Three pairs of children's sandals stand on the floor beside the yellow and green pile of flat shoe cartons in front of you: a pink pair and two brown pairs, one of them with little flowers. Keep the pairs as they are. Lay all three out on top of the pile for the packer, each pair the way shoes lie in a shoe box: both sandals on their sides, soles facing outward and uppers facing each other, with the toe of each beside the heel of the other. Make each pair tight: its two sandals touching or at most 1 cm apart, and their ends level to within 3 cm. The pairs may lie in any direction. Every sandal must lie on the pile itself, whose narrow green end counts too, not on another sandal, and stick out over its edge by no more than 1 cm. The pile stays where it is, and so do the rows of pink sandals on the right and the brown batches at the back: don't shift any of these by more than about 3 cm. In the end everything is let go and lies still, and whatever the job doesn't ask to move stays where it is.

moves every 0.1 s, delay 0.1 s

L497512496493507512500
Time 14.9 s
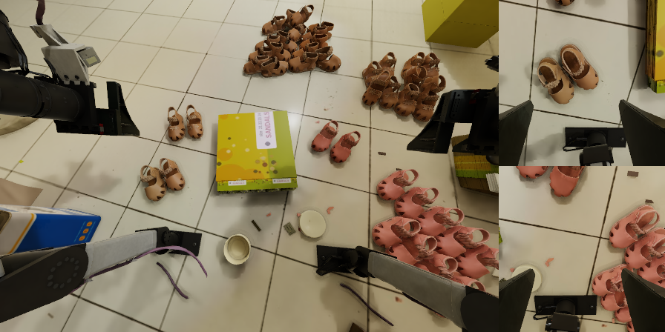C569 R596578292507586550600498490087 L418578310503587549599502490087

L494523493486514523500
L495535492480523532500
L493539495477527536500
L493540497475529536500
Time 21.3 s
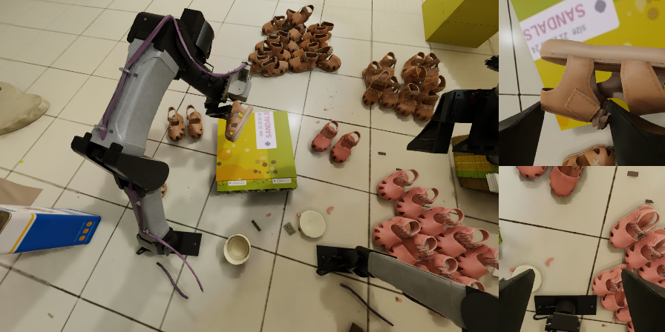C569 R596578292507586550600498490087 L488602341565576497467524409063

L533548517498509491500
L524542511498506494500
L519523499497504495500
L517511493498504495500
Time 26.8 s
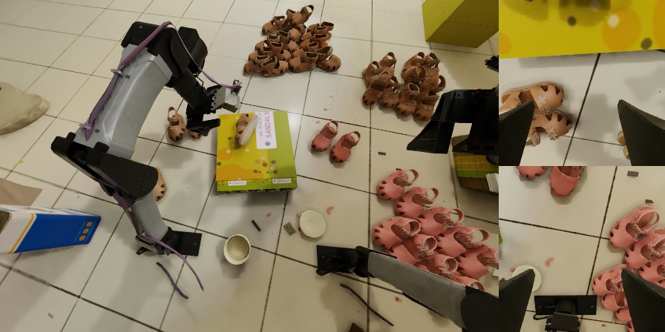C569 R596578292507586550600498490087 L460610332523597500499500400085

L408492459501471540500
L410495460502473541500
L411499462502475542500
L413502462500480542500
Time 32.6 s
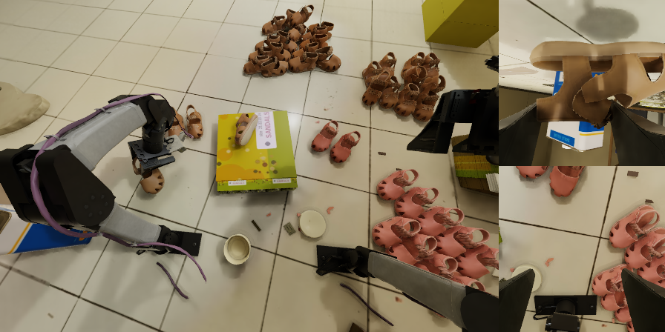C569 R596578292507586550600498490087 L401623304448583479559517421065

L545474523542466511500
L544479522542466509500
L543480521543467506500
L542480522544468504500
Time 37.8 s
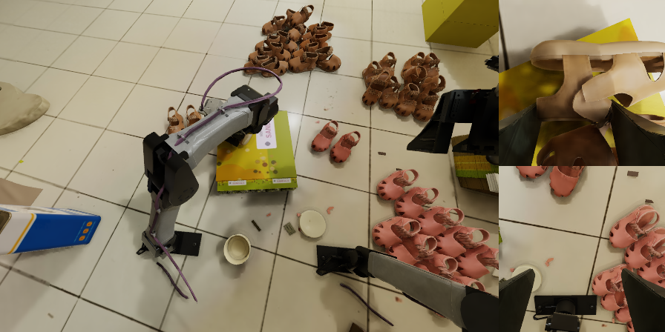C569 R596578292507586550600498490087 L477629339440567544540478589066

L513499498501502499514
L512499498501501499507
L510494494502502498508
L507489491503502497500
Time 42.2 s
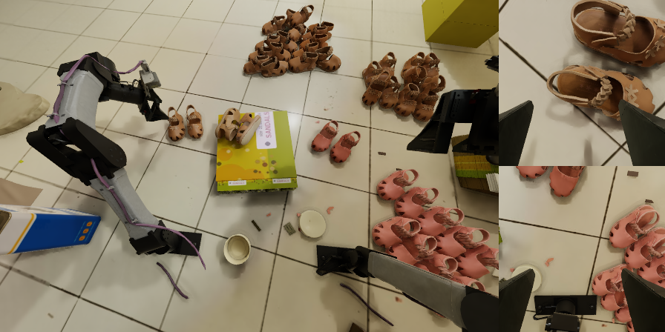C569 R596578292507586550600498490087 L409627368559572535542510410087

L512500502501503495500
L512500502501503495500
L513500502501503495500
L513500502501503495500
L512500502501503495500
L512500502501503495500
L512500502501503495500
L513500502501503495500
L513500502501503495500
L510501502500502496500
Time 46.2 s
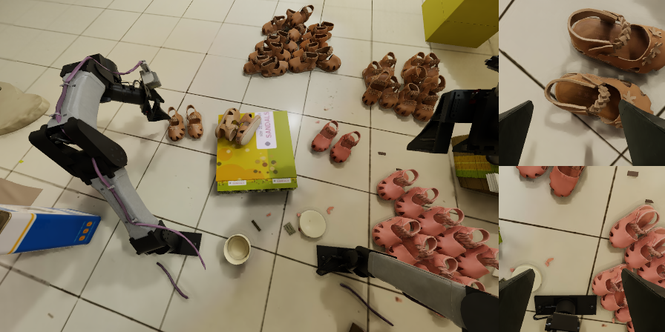C569 R596578292507586550600498490087 L411627368563569535540509409087

L507511505502501495500
L507518501499501495500
L505520499498501496500
L504523499498501497500
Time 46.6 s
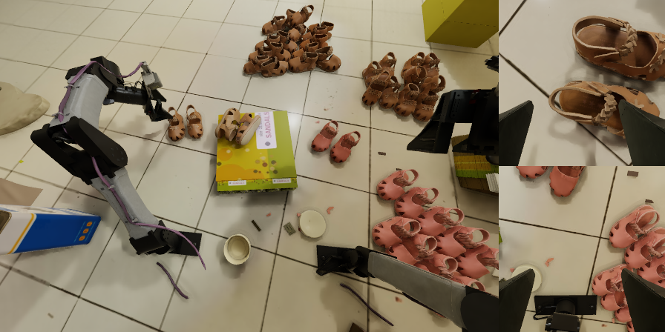C569 R596578292507586550600498490087 L412629370566566537540511409087

L503523499498500498500
L502522498
L502519497497500499500
L500520497497500501500
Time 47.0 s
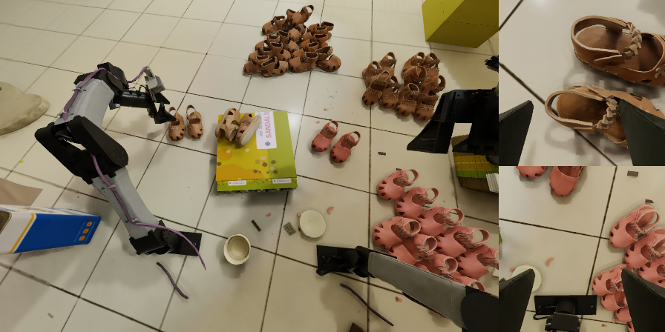C569 R596578292507586550600498490087 L414633371569563537540510409087

L499520497497500502500
L498521496496500502500
L498522496496500503500
L497524496496500504500
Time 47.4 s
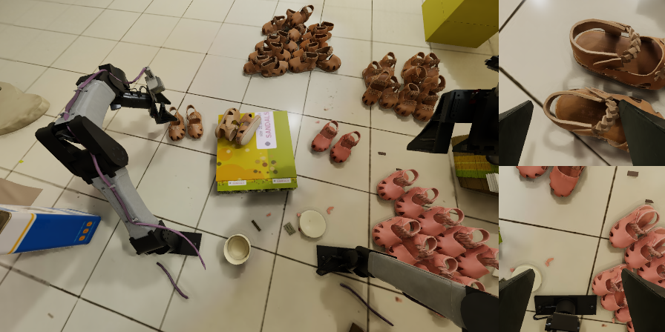C569 R596578292507586550600498490087 L414633371570561537540510409087

L497524496496500504494
L497522497496500504494
L496516497497500504488
L496511498498500503488
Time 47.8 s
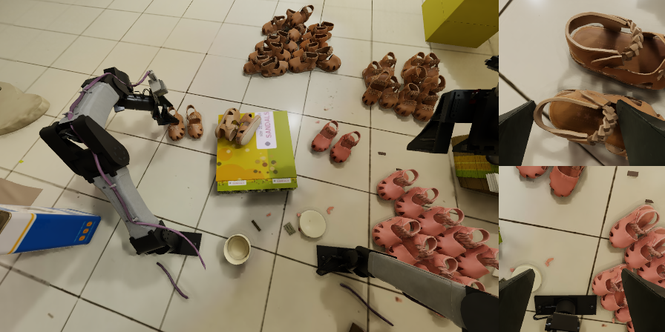C569 R596578292507586550600498490087 L414637371570563535539508408081

L496510498499500503488
L496510498499500503488
L494479495500499505488
L491448493502498508494
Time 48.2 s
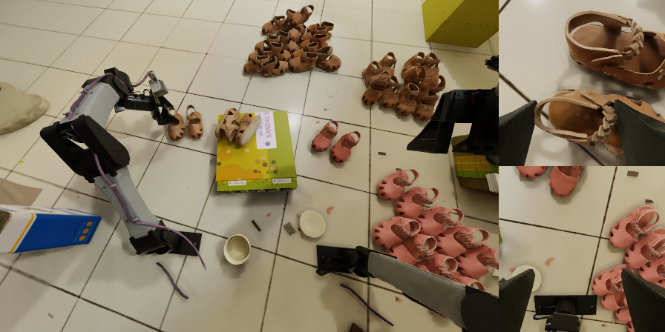C569 R596578292507586550600498490087 L414637371570563535539508408077

L501432481496496516494
L511422474493494523494
L526422464491493530504
L533427460492492534500
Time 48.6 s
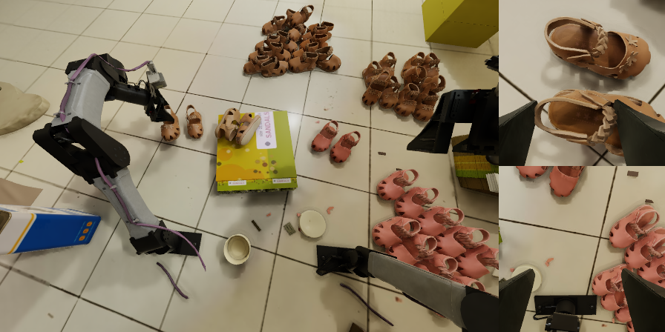C569 R596578292507586550600498490087 L418624363561575526539500408076

L535444449491492536500
L532459443490491536500
R499511515505488506494 L531471441492492537500
R497522531510475511494 L532477444495494537500
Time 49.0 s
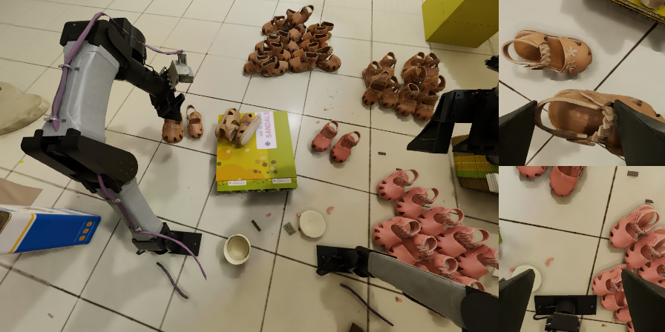C569 R596578293506586551600498491086 L437609346535592516537502407076

R498537542515465515495 L533475447503496537500
R496546547520458517500 L533470447510498535500
R496552547524458516500 L533472449515502534500
R495552544527459515500 L534478452517506533500
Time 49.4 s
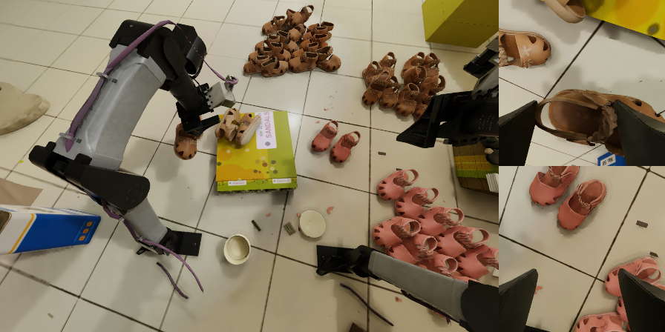C569 R601591307483575563598507518080 L457605328504599512527511404076

R494550538529464513500 L538505460512511531500
R494548534530468512500 L542530467507515530500
R496551527525475508500 L525541486504509524500
R498553523520481504500 L510547504503503518500
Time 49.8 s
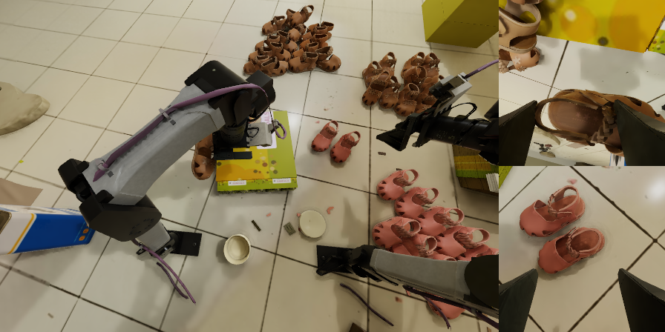C569 R605610322457553573587503549080 L477610310482596519502520402076

R488545517513485504500 L495531513505498511500
R479537512507488506500 L490513514507497507500
R480526507501493506500 L488502512505498504500
R482521503497497505500 L485500511503498503500
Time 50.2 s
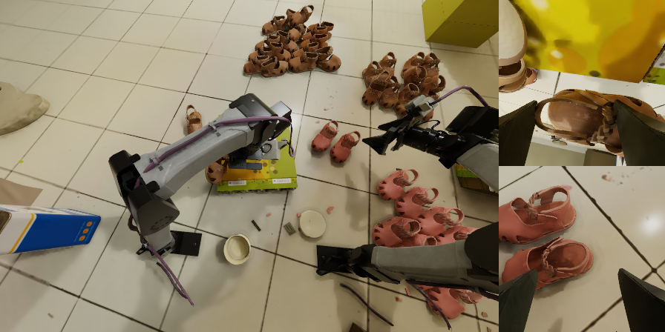C569 R606625329448543574581496559080 L481622311475595520497520402076

R486513501496498505500 L484499509502498503500
R490509499496499504500 L485499508502498503500
R493507499497499504500 L488497507502499503500
R493506499498499503500 L490497506502500503500
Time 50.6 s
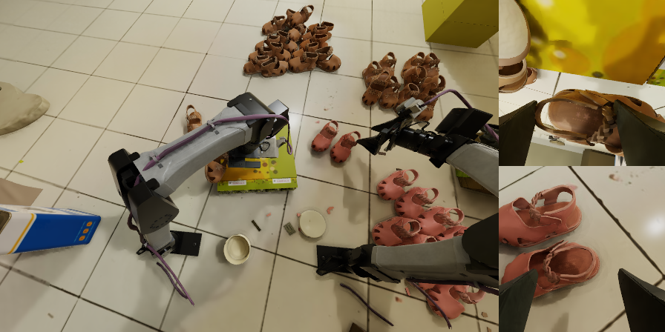C569 R603628330447543573580497560080 L480622312474595519499520402076

R493506499498499503500 L490497506502500503500
R493506499498499503500 L490497506502500503500
R493506499498499503500 L490497506502500503500
R493506499498499503500 L490497506502500503500
R492506499498499503500 L490497505502499503500
R492506499498498503500 L492497504503500503500
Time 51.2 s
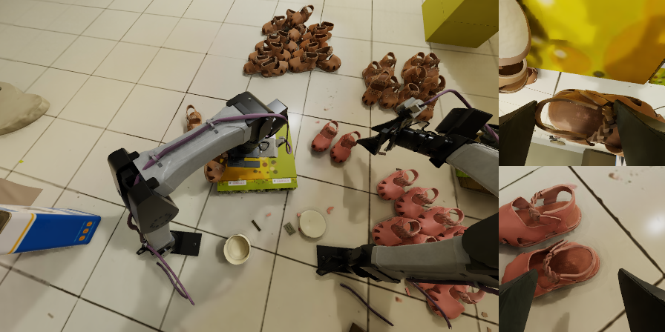C569 R604628330447543573580498560080 L479622312474595519499519402076

R492506498498498503500 L495497503503500502500
R492505498499498503500 L496496502
R492505498499498503500 L497495503
R492505498498498503500 L497495502
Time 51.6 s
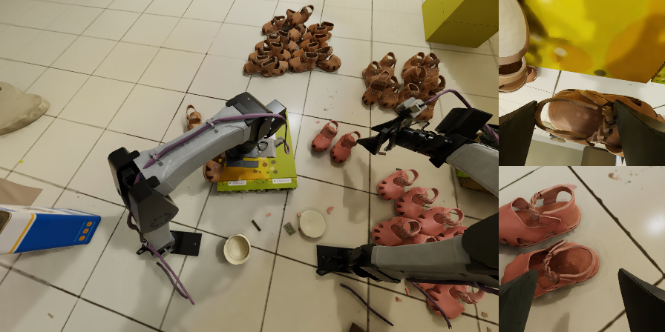C569 R604628330447543573580498560080 L478623313473594519499519402076

R492505499499498503500 L497495502
R493505499499498503500 L497495502
R492505498499498503500 L498494503
R493505499499498503500 L498494503
R492505498499498503500 L498494502
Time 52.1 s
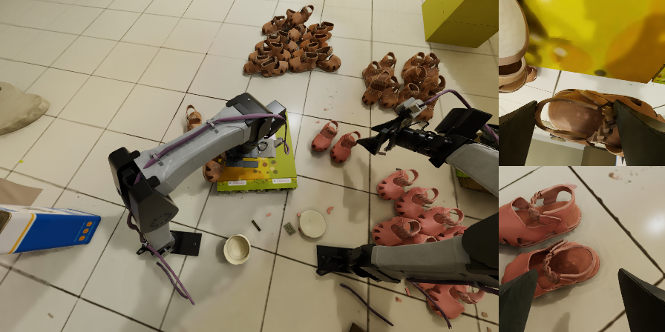C569 R604628330447543573580498560080 L478623313472594519498519402076

R492505499499498503500 L498494502
R493505499499498503500 L499494502
R489512500499499503500 L500504501500500499500
R486519501498501503500 L501513501498501498500
R481526502497500505500 L501518501497501497500
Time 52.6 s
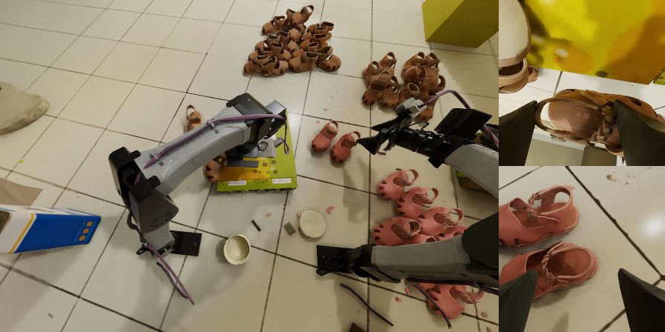C569 R603629331448542574580496559080 L478624313473594520498520402076

R480528503495500506500 L501519500497500497500
R483528503495500505500 L501514499498500497500
R486525503495500504500 L500510498
R489520502496499503500 L500504498498500499514
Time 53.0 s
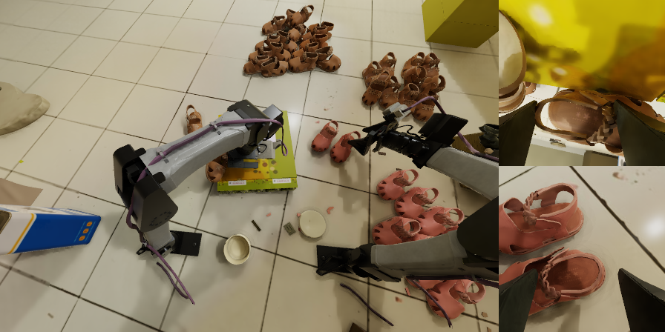C569 R600635333447542574581497559080 L478630314474595519498519402076

R490516501497499503500 L500501498498500499505
R491512499498499503500 L501496500499499498505
R491512498497499503500 L503491503
R491512497497498503494 L504488503500500497505
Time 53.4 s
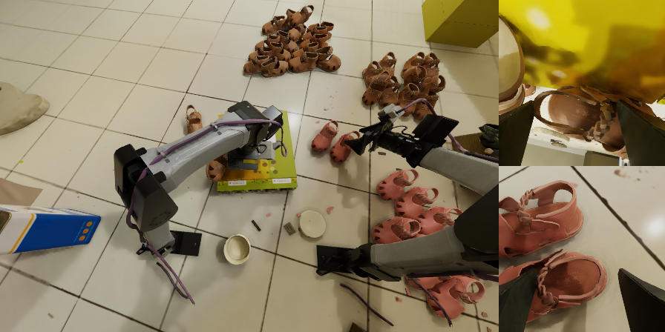C569 R599638335448542574581497559080 L478630314474595519498519402083

R492512497497498503494 L506487503500500496500
R492511497497498503488 L505471500501501491500
R493510497497499502488 L504453498502501485500
R493510498498499502488 L502437498504495480500
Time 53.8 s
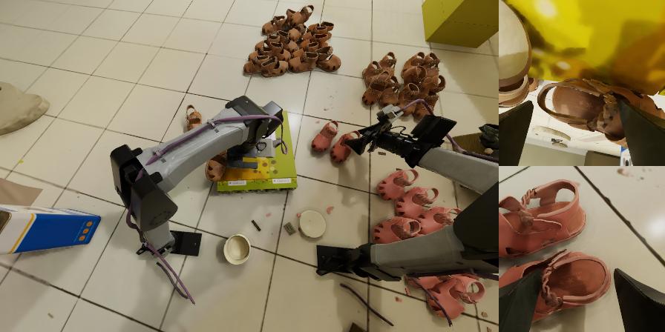C569 R598638334447542574580498559069 L478626315476595518497518402087

R494510498498499502488 L500426499505489476500
R502487499501500499488 L495438505506473473500
R510463500504500496488 L490454509506459472500
R504454500503499496488 L488476513502452476500
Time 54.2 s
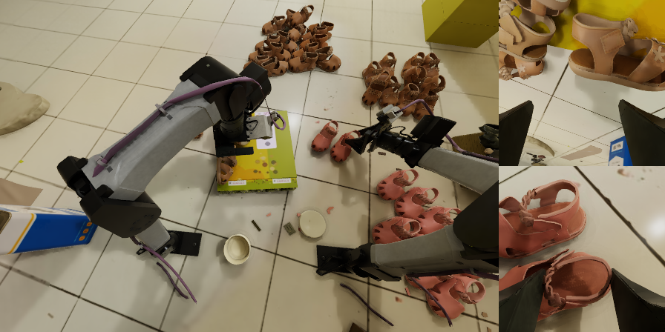C569 R598638334446542573580499559063 L475607317492597521516522404087

R497450502504498495494 L489488514499451479500
R492451501502498494494 L490489515498453479500
R489453498499498494494 L490490516498454479500
R480457498496496493504 L489488516498454478500
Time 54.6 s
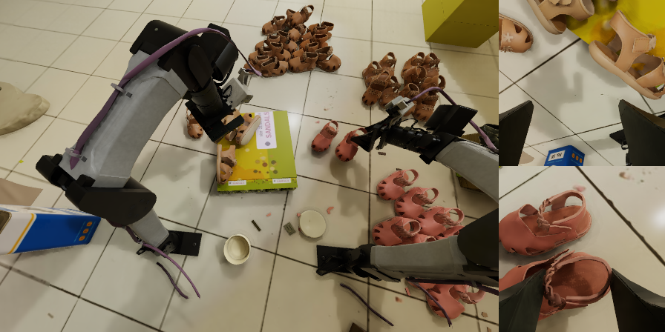C569 R597628331447548570581503559062 L467601323501598522562517424087

R476459499495495491500 L490485516499454478500
R472462497494494489500 L490486516499454478500
R470465495494494488500 L490488517498454478500
R468475495491492486500 L489489518497455477500
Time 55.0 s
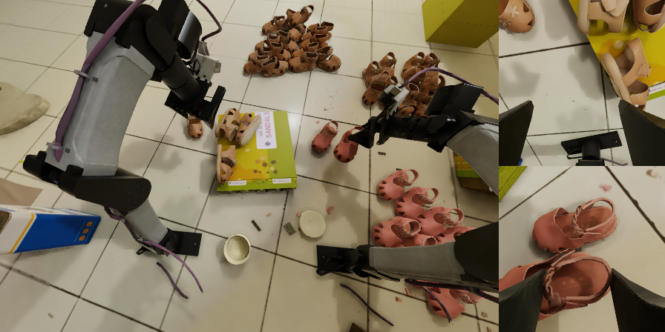C569 R588621328447561559578508562062 L459596330508596526592503461087

R465484495489490485500 L489488520496455477500
R463486495490488483500 L488489521496455476500
R463489495490487482500 L489490522496455476500
R463489492491485480500 L488490522495455475500
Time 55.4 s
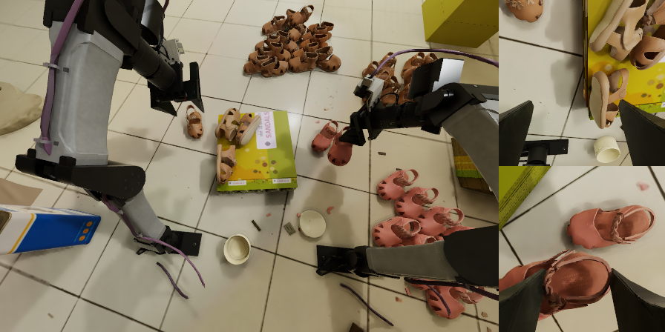C569 R575615323451577541571508570062 L451593336514595529599484506087

R463487492493484479500 L488490525495456475500
R462489494495482479500 L487492525493456475500
R463492496497482480500 L487494524492457474500
R464495496498481480500 L487497525491457474500
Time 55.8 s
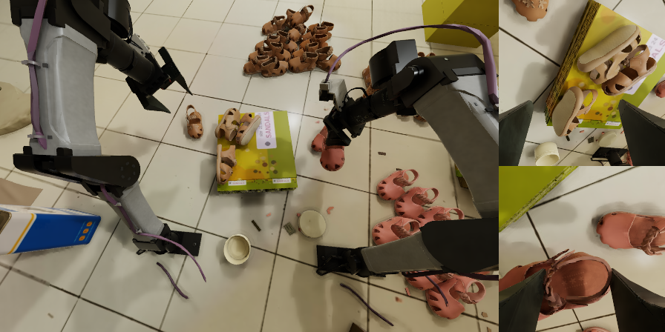C569 R560611319462590522557504582062 L443591344519593533581467549087

R464495494498481480500 L486498526490457473500
R464496495500480480500 L486502527489458473500
R463497496502480480500 L486507526487458472500
R464501498503480481500 L486513526485459473500
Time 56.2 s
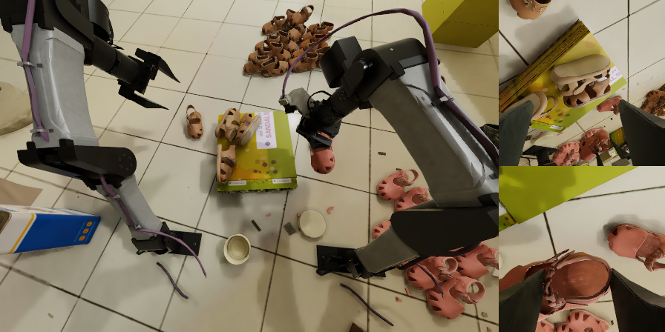C569 R546609316477597511537498593062 L435592352524591533543459580087

R464503499503480481500 L487520526482460473500
R466507500503482483500 L489535527478463474500
R466510500503483485500 L491545528476465475500
R471515504503487490500 L493558526478473480500
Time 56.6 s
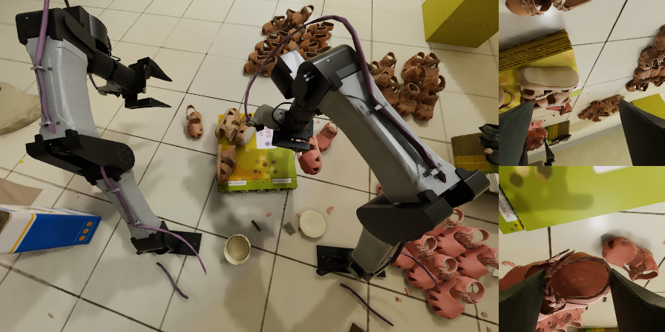C569 R533611314493599508515493599062 L428601359532591528500471596087

R474518509503490494500 L494567525480480485500
R482518510502494496500 L504562523488489490500
R484516511502496498500 L513555524494496494500
R490517506500497498500 L517533514497499496500
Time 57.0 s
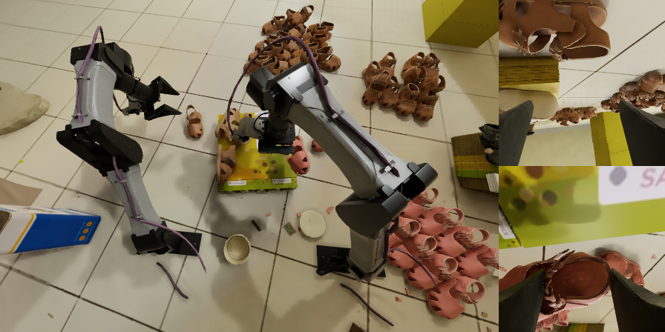C569 R525617315499600508506492599062 L425623368537591519480488597087

R493518503499497498500 L517521507497500496500
R496514500499499498500 L511514502498500496500
R498512497498501498500 L503511501498500497500
R498508497 L502506499498500497500
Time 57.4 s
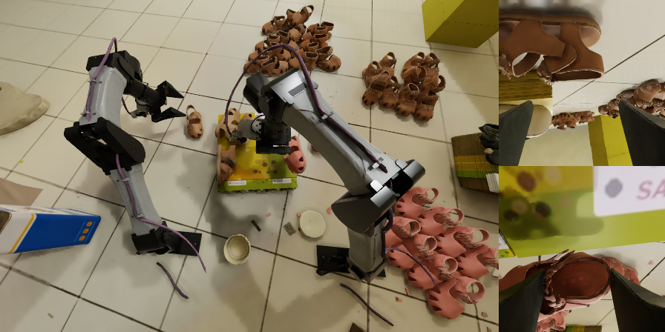C569 R524620317500600509505491599062 L426629370537591519480488597087

R497507497 L505502500499500497500
R497507497 L505502501500500497500
R497507497 L505502500499500497500
R497507498 L505501500499500497500
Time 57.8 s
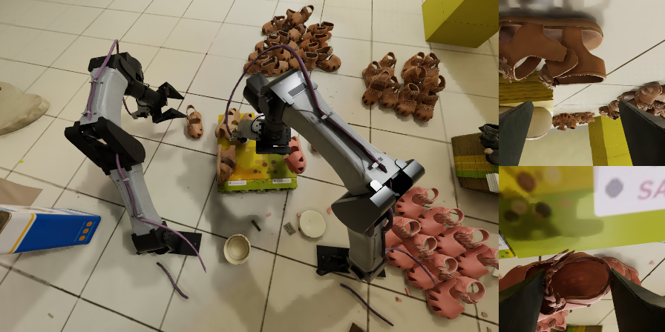C569 R524620316500600509506491599062 L426630370537591518480489597087

R497507498 L505499501500500497500
R497507498 L505499501500500497500
R497507498 L505499500500500497500
R497507498 L505499500500500497500
R497507498 L505499500500500497500
R497507498 L505497501
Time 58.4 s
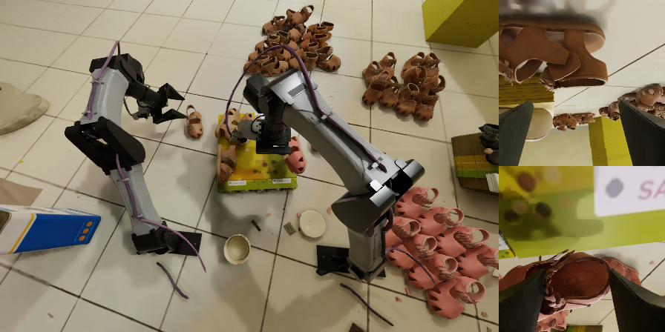C569 R524620316500600509506491599062 L426631370537591517480490597087

R497507498 L505497501
R498506498 L504497501
R498506498 L504497501
R498506498 L504497501
R498506498 L504497501
R498506498 L504497501
R498505498 L504497501
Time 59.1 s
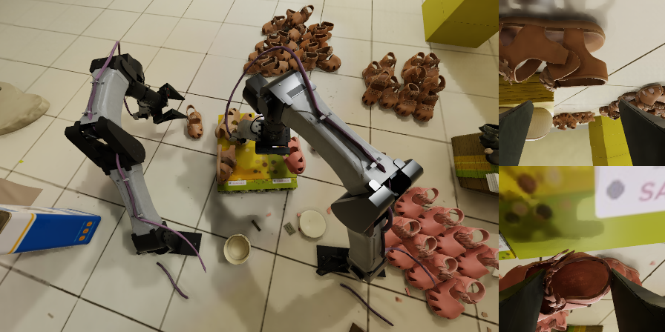C569 R523621316500600508506492599062 L426631370538591517480490597087

R499503499 L504497501
L504497501
L504497501
R500506501501500497500 L507499502501501495500
R500511502503501494500 L510500503501501493500
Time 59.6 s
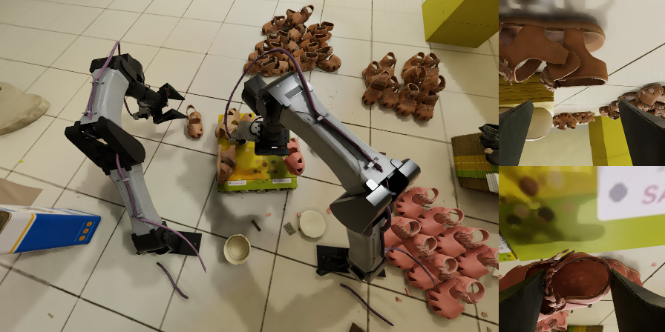C569 R523622316501600508506492600062 L426631370538591518480490597087

R499516500503501491500 L513503503501501490500
R499518499503501489500 L514506503501502489500
R499517499502500490500 L514510501500502488500
R499514500502500492500 L513510502501502489500
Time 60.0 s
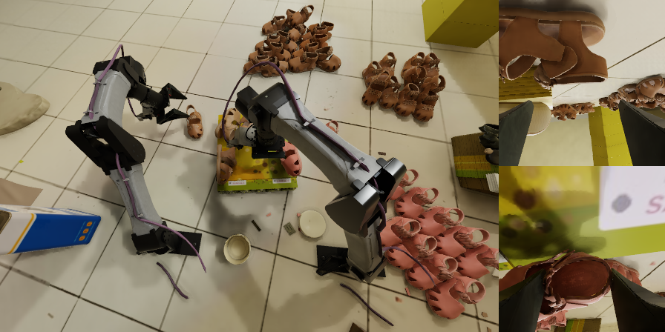C569 R522627316509599510504489599062 L429631371545587519480489597087

R500509500502500495500 L511515501499501491500
R500506500501500497500 L508516500499501493500
R500504500500500498514 L505517500499501496500
R500503500500500499507 L503519499498500497500
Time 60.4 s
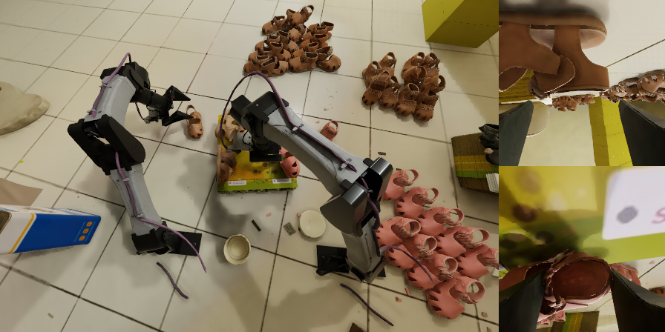C569 R521629315514598512503487599064 L431635372551584520480489597087

R503498506500500500509 L502516499
R506493511 L502515499
R504490511500499502507 L502511499
R502487509500498504505 L502510499
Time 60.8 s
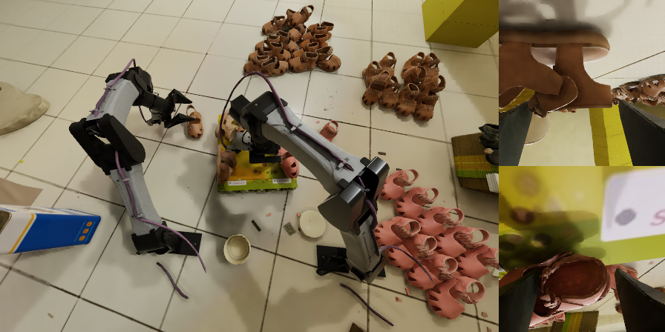C569 R521630316514598512503488599075 L431639372551583520480489597087

R500472503500497514500 L503510499
R497457497499496523500 L503510499
R501435494500502531500 L503509499498500498494
R504415495503508536500 L504509498498500498494
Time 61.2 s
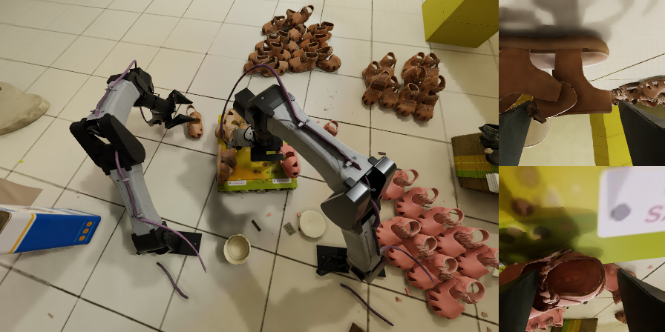C569 R521626317505599510503490599078 L431640372551583520480489597086

R514427499502525533507 L504508499498500498488
R521446501498539529507 L503507499498500498488
R526471500492546523500 L503506499498500498488
R527485500489546519500 L503506499498500498488
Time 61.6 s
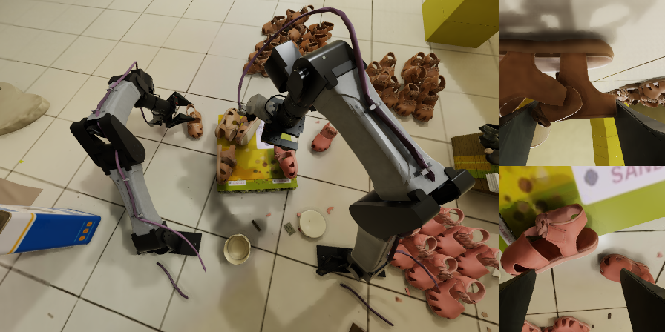C569 R527608318480597515532492595084 L431641372552583520480489597073

R527485498488545518500 L500485497500503499488
R526482499490544517500 L497465494502505500488
R525479500491544517500 L507438483512518505494
R524478501492544517500 L516421473522529510494
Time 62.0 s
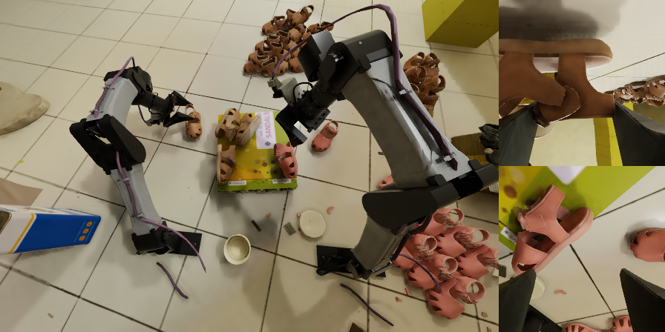C569 R538609319475596512571510569084 L432635369553584516484492598071

R524479502492544516500 L528431459526540511494
R524481502491543516500 L534437455530546510504
R524482502491543516500 L541451453529548509500
R523482503491542516500 L541468454527547508500
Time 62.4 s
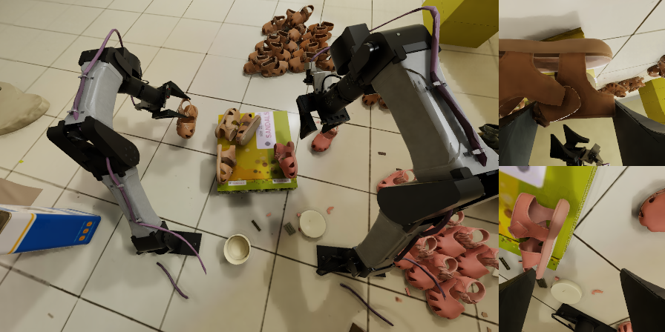C569 R548609321471595514593524529084 L438617358551585515520472594071

R523481503490542516500 L537478457526545508500
R523481504490542515500 L534479459527544507500
R523482504490542515500 L532477460528544506500
R523483505490541515500 L531477460529544506500
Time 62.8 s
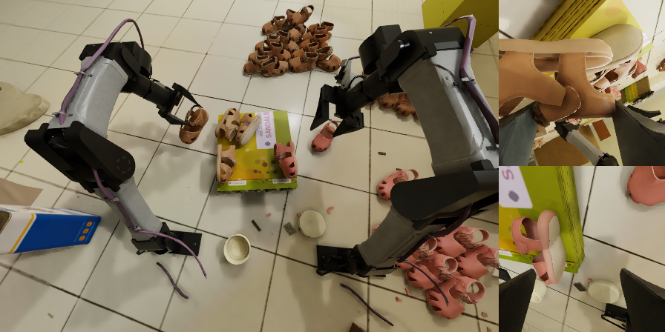C569 R557609323467593516592535484084 L450612344552585510559456567071

R523484505490541516500 L532478461530543503500
R523483506490541516500 L533479461530543501500
R524492508487541516500 L532481462529543500500
R524500510485541516500 L532482462529543500500
